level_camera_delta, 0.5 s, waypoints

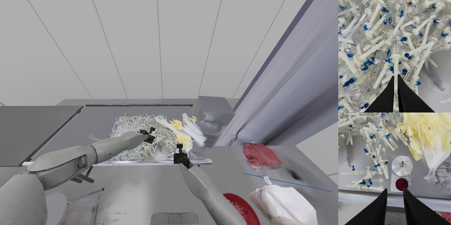R 78 785 337, -8 80 59, 100 5 8, 27. L -166 802 491, 16 92 36, 92 0 -40, 5. Base. Camera 877, 0 67 74, 100 0 0

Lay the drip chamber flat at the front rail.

R514470507522468525502 L512470495501504495495 B500500500
